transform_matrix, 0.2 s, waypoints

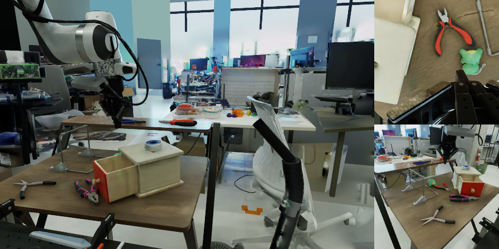R 673 39 165, 14 -1 -99, 36 93 4, 0. Camera -56 -398 373, 94 25 -25, 26 -97 0
matrix: -0.924 0.356 0.141 0.673 0.358 0.934 -0.013 0.039 -0.137 0.038 -0.990 0.165; gripper: 0.000

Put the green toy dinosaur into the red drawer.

matrix: -0.926 0.348 0.148 0.679 0.349 0.937 -0.017 0.043 -0.145 0.036 -0.989 0.159
